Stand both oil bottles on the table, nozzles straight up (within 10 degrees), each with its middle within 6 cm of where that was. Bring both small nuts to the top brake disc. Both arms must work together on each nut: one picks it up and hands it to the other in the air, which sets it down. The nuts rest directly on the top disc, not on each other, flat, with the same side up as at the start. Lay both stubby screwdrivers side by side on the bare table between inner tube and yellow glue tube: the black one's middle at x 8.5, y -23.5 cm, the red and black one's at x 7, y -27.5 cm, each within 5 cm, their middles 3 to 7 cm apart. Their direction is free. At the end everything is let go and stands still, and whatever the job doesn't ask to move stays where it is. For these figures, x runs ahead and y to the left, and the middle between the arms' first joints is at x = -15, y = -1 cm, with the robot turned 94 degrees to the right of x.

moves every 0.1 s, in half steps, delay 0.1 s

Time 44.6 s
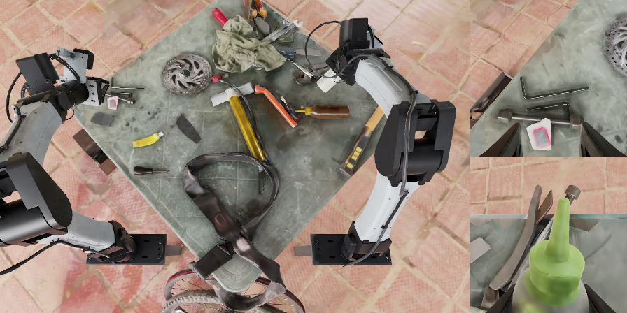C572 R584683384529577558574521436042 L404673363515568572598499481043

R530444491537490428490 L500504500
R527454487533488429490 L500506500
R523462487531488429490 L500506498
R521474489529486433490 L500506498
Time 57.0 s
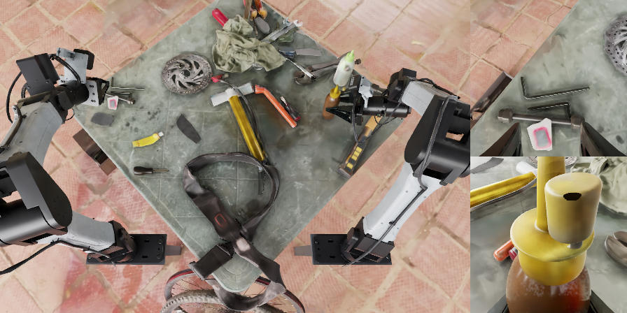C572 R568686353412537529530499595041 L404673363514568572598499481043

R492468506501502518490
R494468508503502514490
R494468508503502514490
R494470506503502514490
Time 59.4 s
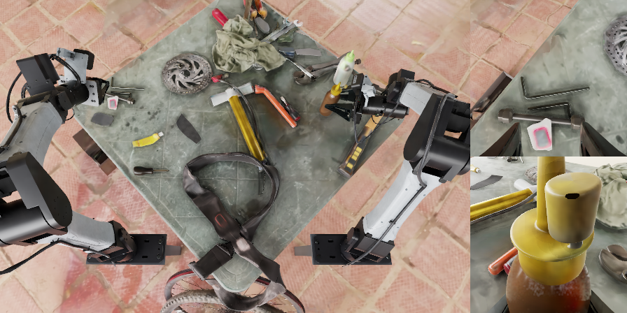C572 R567684355409529531531497595041 L404673363514568572598499481043

R496528490492500502490
R496528490492500502514
R496526490492500502500
R496522490492500502512
R498516492494500500500
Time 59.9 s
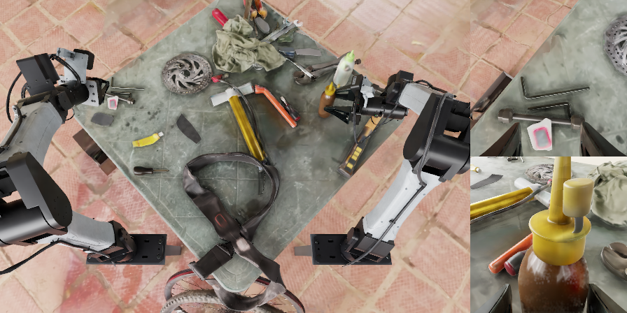C572 R567686355409529530531499595053 L404673363514568572598499481043

R498510494496500500517
R500504496498500500517
R506484494496500496514
R512466495496500492506
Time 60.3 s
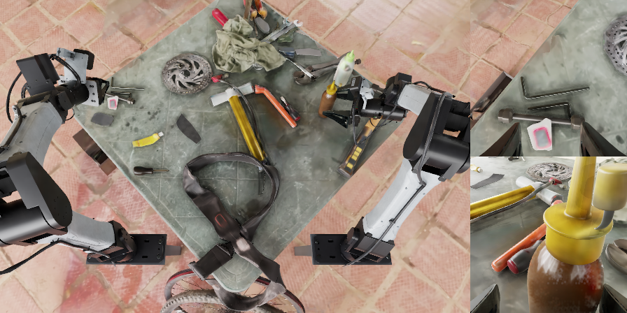C572 R567687354409528530531500595069 L404673363514568572598499481043

R526428495497500482513
R538390502503500470510
R540352508506498452506
R536334508507496440500
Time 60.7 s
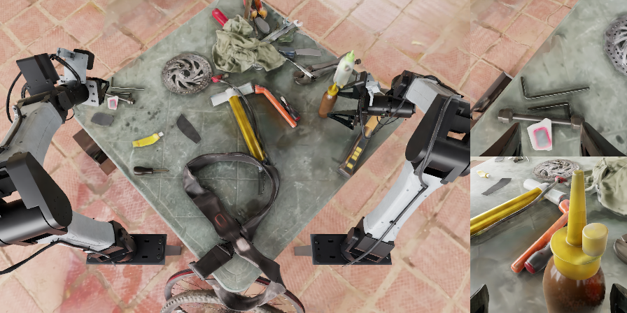C572 R569679352410535526532511594085 L404673363514568572598499481043

R522340507497500438500
R508358504487506443500
R476422509468516445500
R447476514454524444500
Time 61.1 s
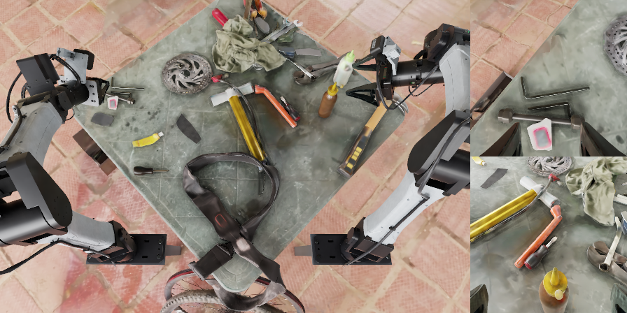C572 R572654354421557525533505594085 L404673363514568572598499481043

R429516515444536443494
R429528521443546441494
R433542529451560440472
R434552535459570438475
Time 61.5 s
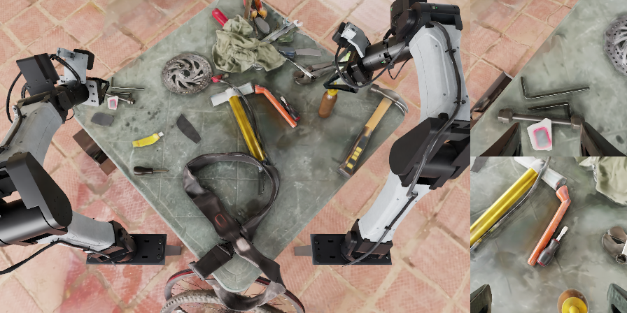C572 R559654356438577515542516589080 L404673363514568572598499481043

R436568537471578439460
R442576539483582441469
R469602531490574450478
R495630516492564458492
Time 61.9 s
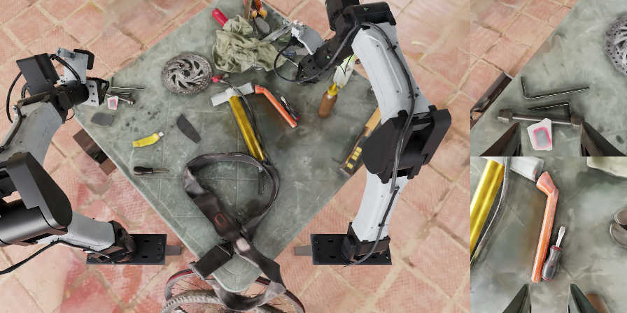C572 R541666363468594515571513569025 L404673363514568572598499481043

R516640505492548466500
R520632503493534474500
R514596505497522480500
R502566502499512486500
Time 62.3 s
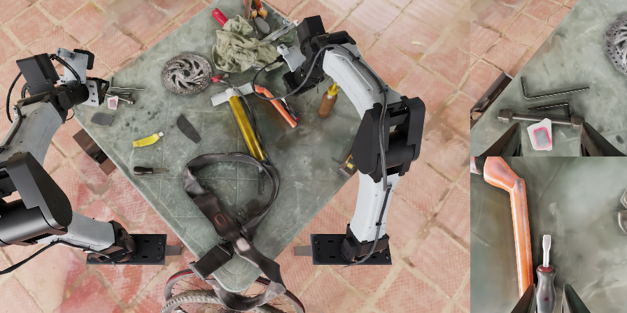C572 R541689365484597517585505552020 L404673363514568572598499481043

R500532502501506488500
R500512502502504490500
R502502502502504492500
R502502502502502492500
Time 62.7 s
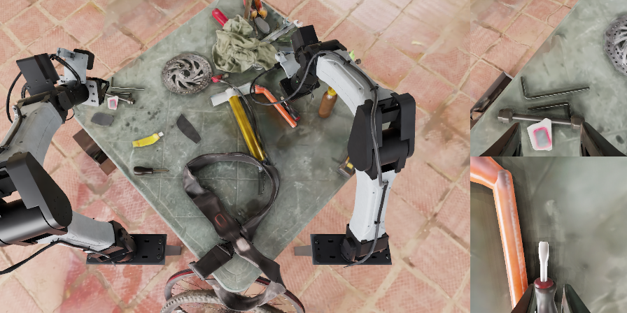C572 R541695365486598516587504549020 L404673363514568572598499481043

R502502500502502492500
R494518502502502492500
R488534503502500494500
R488540503
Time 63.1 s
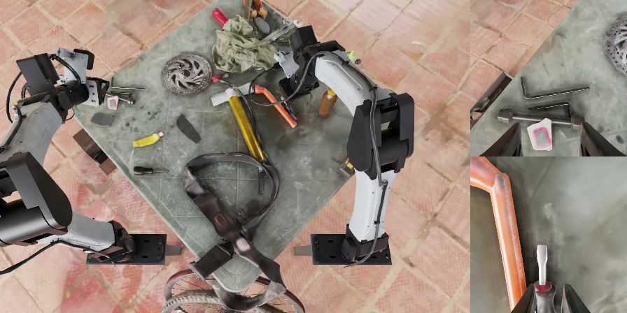C572 R541695366488598517587503549020 L404673363514568572598499481043

R494542500
R498532502
R498524502
R498514502
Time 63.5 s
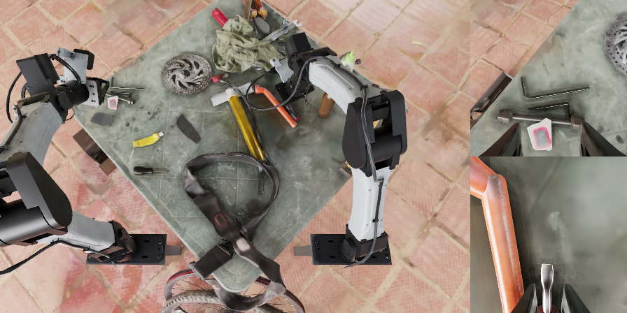C572 R539702366488598517587502549020 L404673363514568572598499481043

R498508500
R500504500
hold
hold
hold
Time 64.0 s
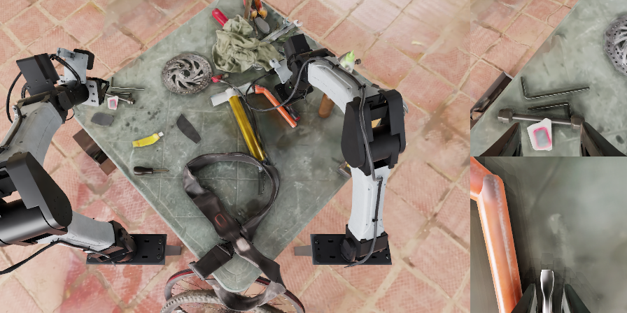C572 R539703367489598517587502549020 L404673363514568572598499481043

R500502498500500498480
R500502500500500498480
R500502500500500498493
R500502500500500500493
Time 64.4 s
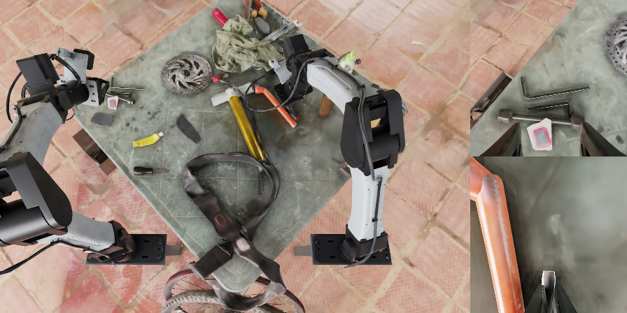C572 R539703366490598517587501549008 L404673363514568572598499481043

R502486502500500500493
R502470506
R498442506
R491414512
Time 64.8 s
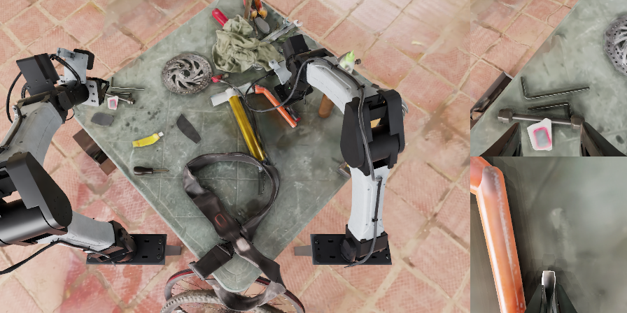C572 R539703365491599514587501549008 L404673363514568572598499481043

R485408519510500502493
R483414517510500504493
R487436511510500504493
R491448514510500504493
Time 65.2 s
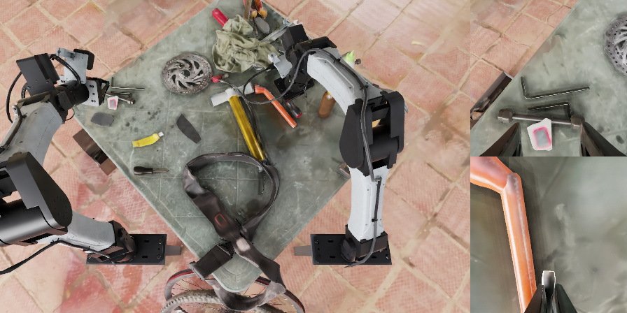C572 R538695365491599512587502549008 L404673363514568572598499481043

R495456514510500504493
R495456514510500504493
R495456514510500504493
R495456514510500504493
R495460512510500502493
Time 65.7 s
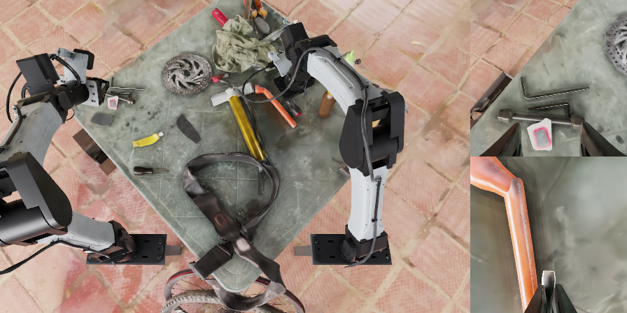C572 R537694366491599513587501549008 L404673363514568572598499481043

R498468506508500502493
R498474504
R498480502
R500490502
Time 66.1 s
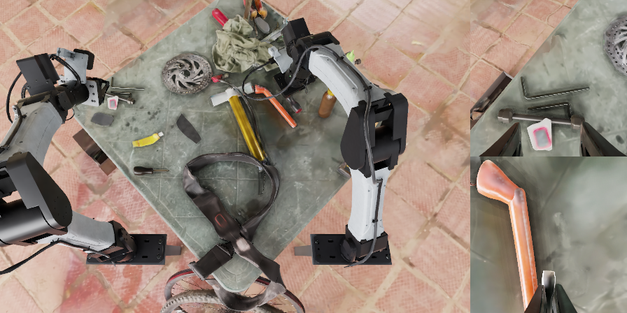C572 R537690367490598516587501549008 L404673363514568572598499481043

R500498500
hold
hold
R494482498500496500493
R490462496502492498493
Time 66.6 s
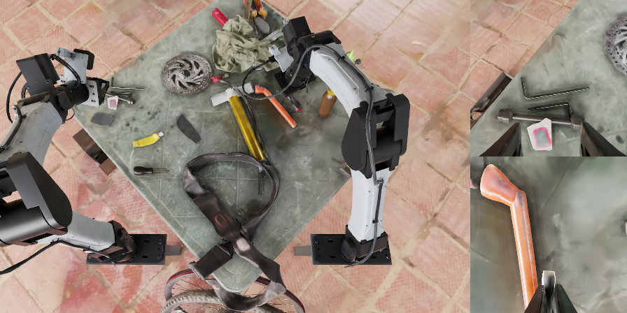C572 R537689367490598517587501549008 L404673363514568572598499481043

R455450484510480498493
R423448471518468497493
R390472451520460495493
R377504438518456493493
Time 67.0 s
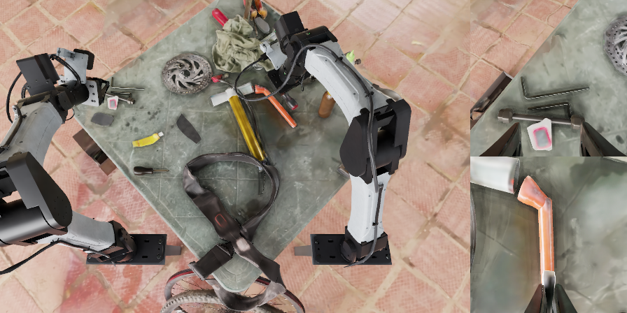C572 R528680364488597522582497557008 L404673363514568572598499481043

R377538430513458489493
R383554429511460486493
R387552433513462487493
R389546435515462487493
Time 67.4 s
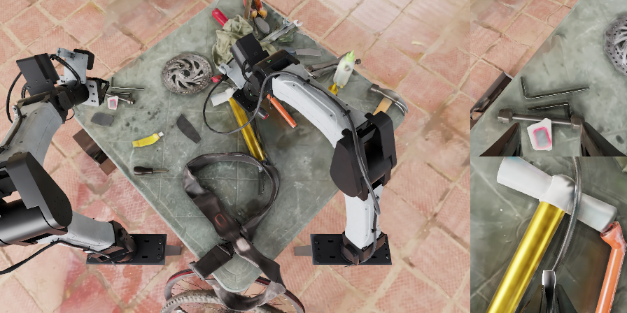C572 R504681353482594529566489575008 L404673363514568572598499481043

R389546437517462487493
R389556437517462485493
R389570435515460481493
R387582439513460479493
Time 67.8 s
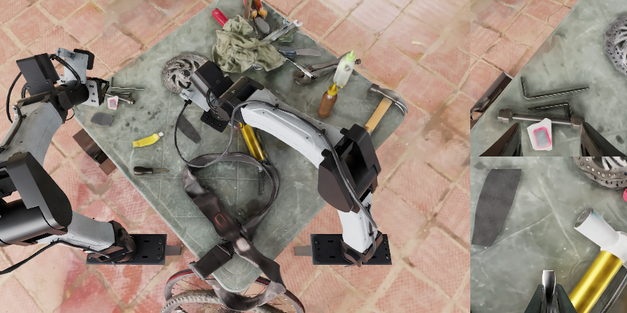C572 R481680341475590536548479585008 L404673363514568572598499481043

R382580445515462481493
R376568450519462485493
R374560452521460487493
R374562450521460485493
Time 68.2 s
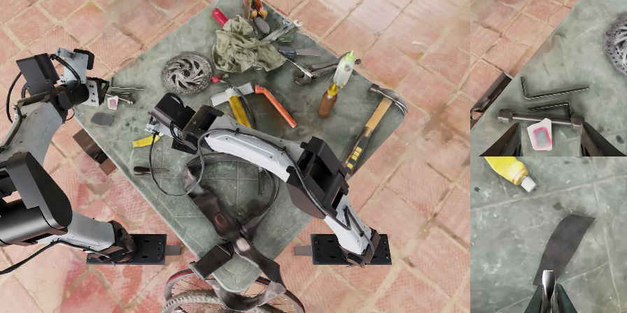C572 R459686329471588538527470591008 L404673363514568572598499481043

R382566453521462485493
R392570455519464483493
R425578469515472483493
R453582484513480485493
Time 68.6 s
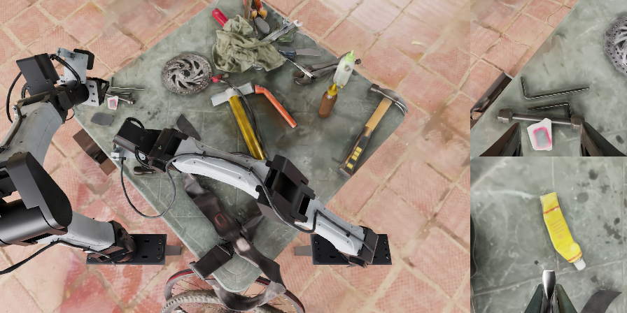C572 R437688319463584540507460591008 L404673363514568572598499481043

R486582499507490484493
R500580508505496486493
R506568508503498488493
R506562508502498490493
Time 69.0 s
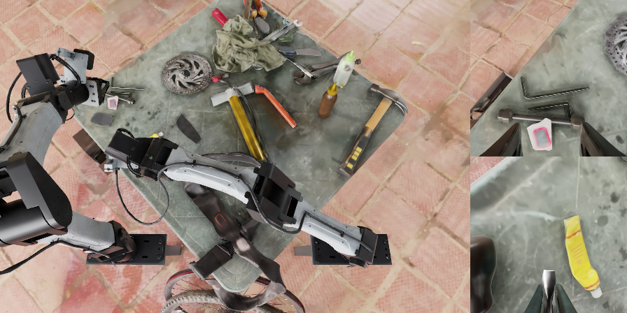C572 R433693317463583541501456590008 L404673363514568572598499481043

R508562506500500490493
R510564504501500488493
R514566505499500486493
R512566505499500486493
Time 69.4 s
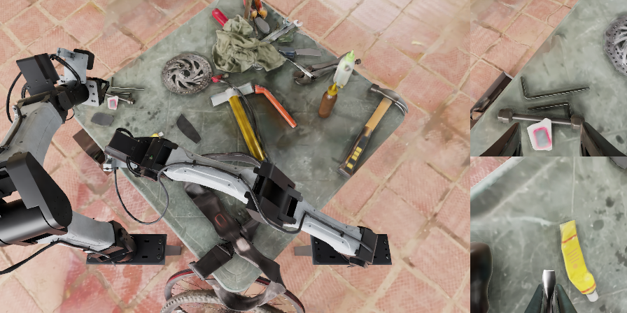C572 R432693318462583542501455590008 L404673363514568572598499481043

R512560503499500488493
R508542502500500492493
R506514502
R502502502
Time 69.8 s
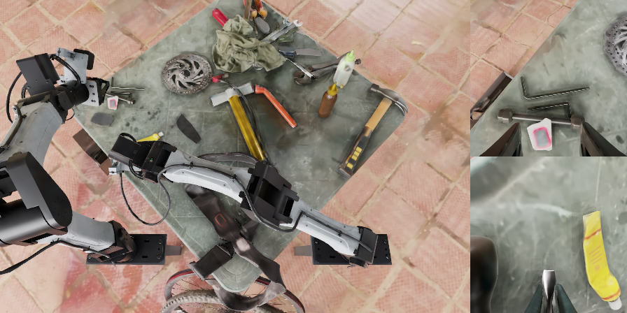C572 R433700318466585541499456590008 L404673363514568572598499481043

R504504500
R502502500
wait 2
R502504498
R502506498
R502508498498500500514
R502506498498500500507
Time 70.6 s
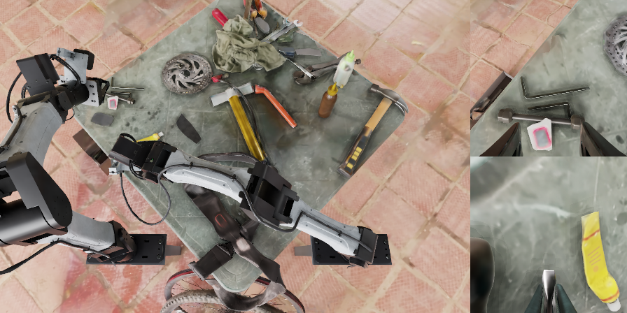C572 R433701318466584542499455589009 L404673363514568572598499481043

R502500498498500500520
R498494500498500502513
R498494496498498502508
R496498492494496502500
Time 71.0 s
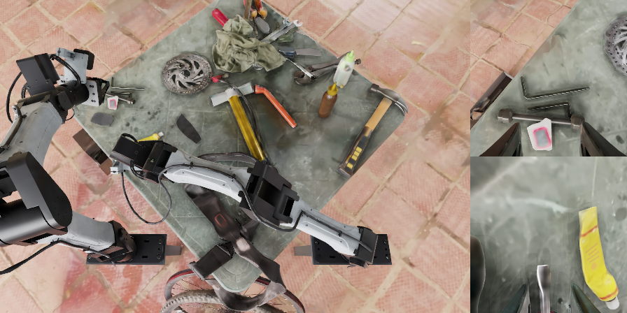C572 R434701319467584544500453588029 L404673363514568572598499481043

R503484486494496502500
R507470480494498502500
R517442473494498504505
R525412469494498506505
R535378486487500521508
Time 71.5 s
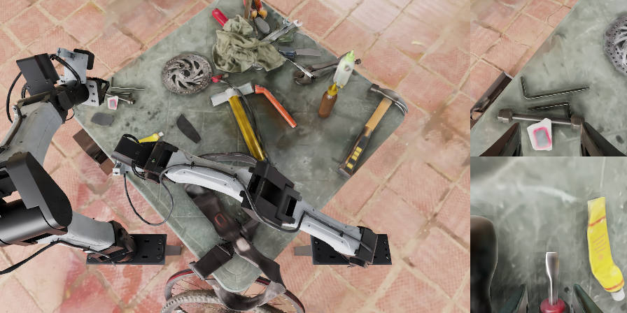C572 R437701317470586541497456590032 L404673363514568572598499481043

R538348506480504539506
R535340520476506549507
R540350538474510551505
R533386531476508541500
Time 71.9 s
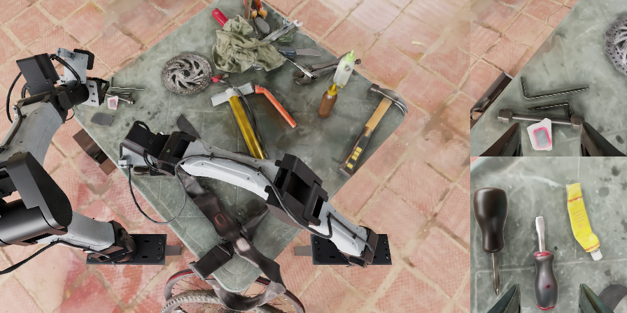C572 R444685316459585532503466594042 L404673363514568572598499481043

R521418515481504531500
R504444500487500521500
R498452496493498516500
R496452500499500514500
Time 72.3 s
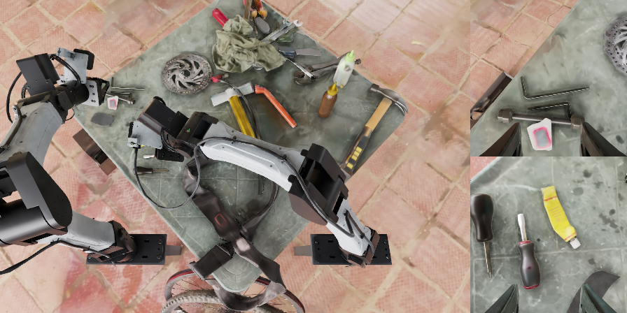C572 R448678319451583525509476597043 L404673363514568572598499481043

R498452504501502512500
R500452508503504512500
R500448508503504512500
R500454508504504510500
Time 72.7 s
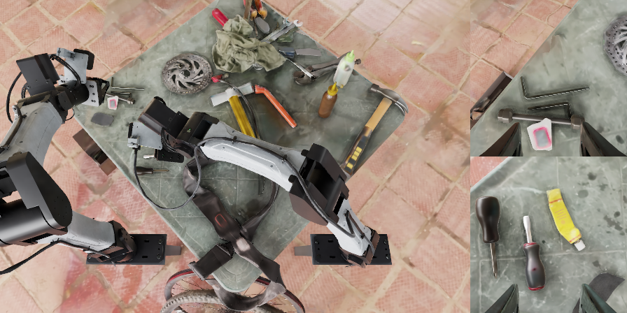C572 R448677319449583524508477597043 L404673363514568572598499481043

R500468508502502508500
R500488506
hold
hold
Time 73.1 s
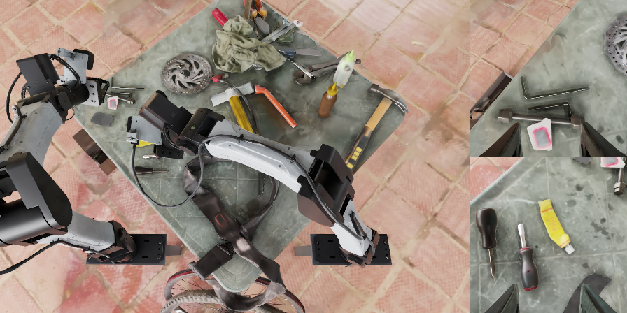C572 R448672320446580525511477597043 L404673363514568572598499481043

hold
hold
hold
hold
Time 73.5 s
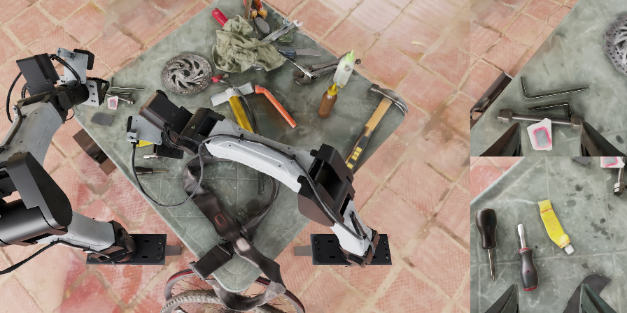C572 R448672320446580525511477597043 L404673363514568572598499481043

hold
hold
hold
hold
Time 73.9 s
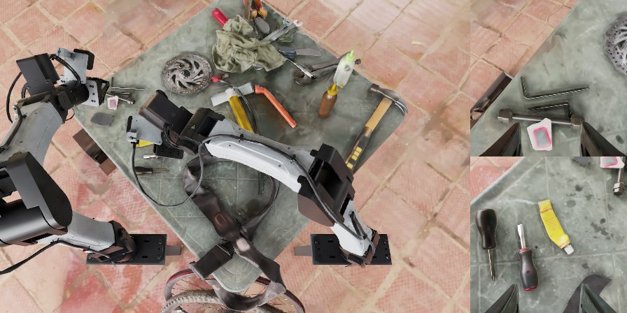C572 R448672320446580525511477597043 L404673363514568572598499481043

hold
hold
hold
hold
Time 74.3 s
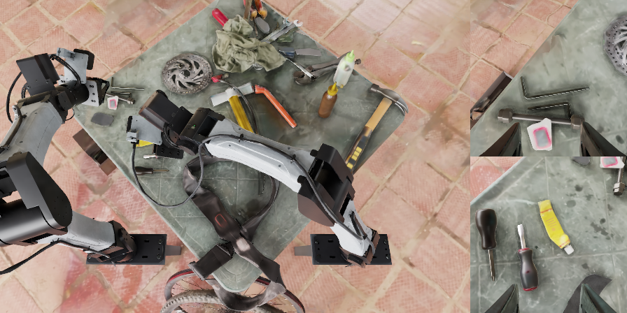C572 R448672320446580525511477597043 L404673363514568572598499481043

done
